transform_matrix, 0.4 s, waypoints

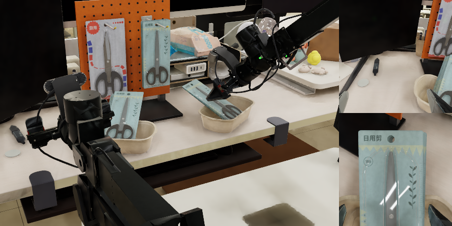R 361 -158 83, 64 35 -69, 48 -88 0, 88. L 246 304 155, 100 -1 -7, 0 -100 9, 89. Camera -582 487 517, 81 -42 -40, -46 -89 0
right matrix: 0.601 0.482 0.638 0.361 0.329 -0.876 0.352 -0.158 0.728 -0.001 -0.685 0.083; gripper: 0.088
left matrix: 0.074 -0.001 0.997 0.246 0.089 -0.996 -0.007 0.304 0.993 0.089 -0.073 0.155; gripper: 0.089

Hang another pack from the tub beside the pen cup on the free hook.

right matrix: 0.602 0.481 0.637 0.369 0.332 -0.877 0.348 -0.157 0.726 0.002 -0.688 0.066; gripper: 0.089
left matrix: 0.073 0.000 0.997 0.246 0.089 -0.996 -0.007 0.304 0.993 0.089 -0.073 0.155
